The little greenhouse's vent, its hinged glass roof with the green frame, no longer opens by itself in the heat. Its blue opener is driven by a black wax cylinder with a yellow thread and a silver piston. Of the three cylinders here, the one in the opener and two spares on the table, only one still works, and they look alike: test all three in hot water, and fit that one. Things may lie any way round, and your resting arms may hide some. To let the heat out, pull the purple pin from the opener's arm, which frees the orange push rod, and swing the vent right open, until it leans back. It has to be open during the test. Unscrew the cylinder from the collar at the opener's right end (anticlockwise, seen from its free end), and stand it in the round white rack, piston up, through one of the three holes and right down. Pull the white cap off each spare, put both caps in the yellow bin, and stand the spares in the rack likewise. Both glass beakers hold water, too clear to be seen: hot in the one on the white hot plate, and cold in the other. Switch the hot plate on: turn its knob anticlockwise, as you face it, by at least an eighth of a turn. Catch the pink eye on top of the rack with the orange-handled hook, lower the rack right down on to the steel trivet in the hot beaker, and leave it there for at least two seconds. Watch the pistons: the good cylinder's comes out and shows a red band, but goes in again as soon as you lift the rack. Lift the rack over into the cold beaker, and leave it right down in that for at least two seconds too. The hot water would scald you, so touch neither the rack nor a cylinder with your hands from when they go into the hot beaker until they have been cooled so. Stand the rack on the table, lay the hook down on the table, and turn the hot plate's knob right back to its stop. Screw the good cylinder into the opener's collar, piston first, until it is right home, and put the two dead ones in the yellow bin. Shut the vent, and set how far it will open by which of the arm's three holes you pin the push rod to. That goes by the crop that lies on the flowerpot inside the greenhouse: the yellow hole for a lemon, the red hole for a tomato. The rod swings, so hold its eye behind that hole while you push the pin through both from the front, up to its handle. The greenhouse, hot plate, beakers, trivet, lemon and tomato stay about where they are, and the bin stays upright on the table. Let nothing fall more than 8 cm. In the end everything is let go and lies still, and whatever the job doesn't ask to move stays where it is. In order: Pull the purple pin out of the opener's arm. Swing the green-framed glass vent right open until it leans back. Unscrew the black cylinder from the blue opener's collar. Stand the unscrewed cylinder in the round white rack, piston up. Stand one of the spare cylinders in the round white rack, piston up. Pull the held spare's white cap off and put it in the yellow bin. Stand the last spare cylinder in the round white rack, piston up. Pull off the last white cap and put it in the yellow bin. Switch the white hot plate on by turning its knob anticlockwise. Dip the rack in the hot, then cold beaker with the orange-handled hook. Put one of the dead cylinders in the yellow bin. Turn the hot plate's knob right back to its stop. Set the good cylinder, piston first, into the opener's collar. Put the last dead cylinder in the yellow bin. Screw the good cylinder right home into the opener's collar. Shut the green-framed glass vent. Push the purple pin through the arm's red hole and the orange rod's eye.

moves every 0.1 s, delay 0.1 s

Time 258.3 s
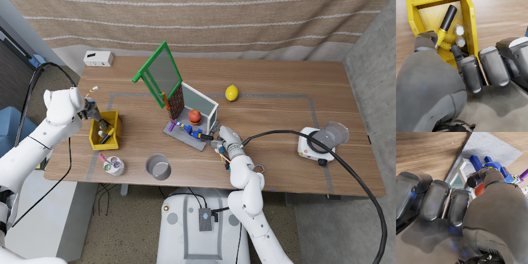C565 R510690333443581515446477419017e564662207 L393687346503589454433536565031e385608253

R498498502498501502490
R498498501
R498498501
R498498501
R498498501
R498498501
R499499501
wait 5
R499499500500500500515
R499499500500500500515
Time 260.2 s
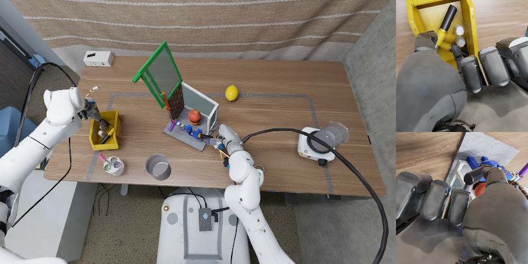C565 R508689333440579513445472421026e562662211 L393687346503589454433536565031e385608253

R502502499506497496500
R501502499513493493500
R501504497515492492500
R503505497514492492500
R503506496514492492500
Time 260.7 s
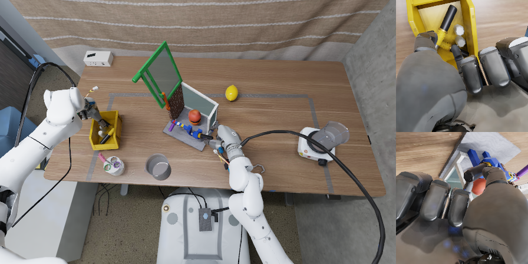C565 R508688334446581523451491413026e567661205 L393687346503589454433536565031e385608253

R503505497515492492500
R502506497514492492500
R503505498514492491500
R503504498515492491500
R502504498515492491500
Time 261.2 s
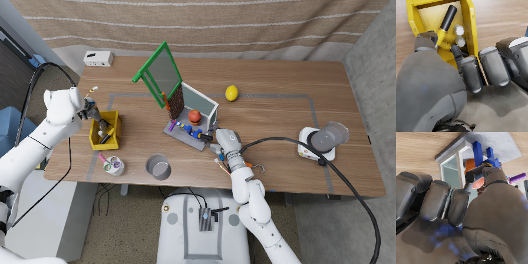C565 R508688333453580538465523409026e577658200 L393687346503589454433536565031e385608253

R502505498514492491500
R501504499514492492500
R500504499515491492500
R500503500515491492500
R501503500515492492500
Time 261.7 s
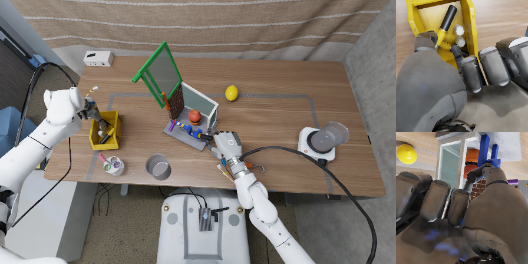C565 R509689333458574553483551416026e586656202 L393687346503589454433536565031e385608253

R501502500515492492500
R500503500515492491500
R500502501515492491500
R500502501515492492500
R501502501515492492500
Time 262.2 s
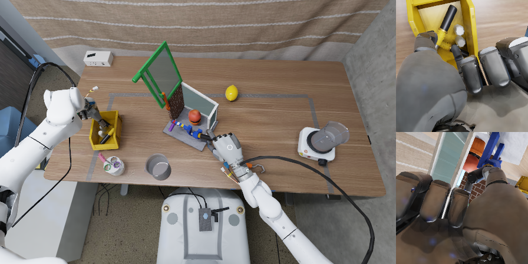C565 R509689333460563567503574433026e591654208 L393687346503589454433536565031e385608253

R501502501515491492500
R500501501515491492500
R501501502515492492500
R500501502515492492500
R501501503508496495481
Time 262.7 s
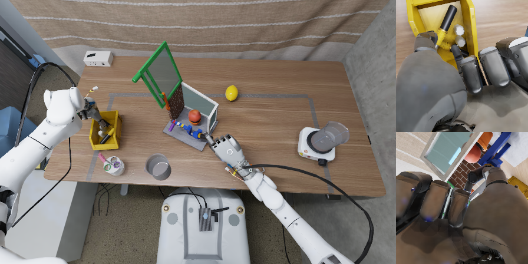C565 R509689332457548576524587458026e593653217 L393687346503589454433536565031e385608253

R502500503502499499481
R500499501501500500495
R500500501500500500495
R500500501500500500495
R500500501494504503490
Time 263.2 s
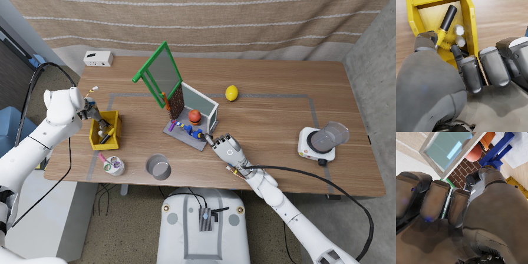C565 R509689333456546577527589462017e593653219 L393687346503589454433536565031e385608253

R500500501487507506490
R500500500484508508504
R500500500484508508500
R501501500484509508500
R501501500485509508500
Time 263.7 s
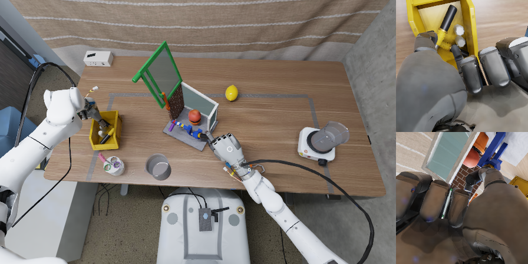C565 R509689333458558570511580441017e593653212 L393687346503589454433536565031e385608253

R501501500484509508500
R501500500484509507500
R501500500484509507500
R501501500484509508500
R501501501485509508500
